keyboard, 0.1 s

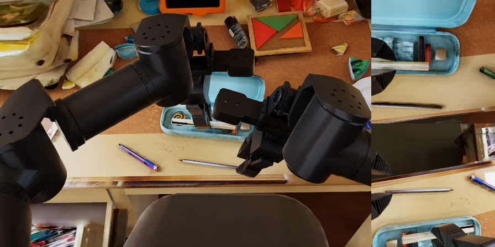R 75 797 419, -34 94 6, 18 0 98, 27. L -2 817 533, 16 98 -11, -14 -9 -99, 13. Camera 860, -4 84 54, 100 5 0

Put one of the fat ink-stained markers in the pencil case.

L> x7
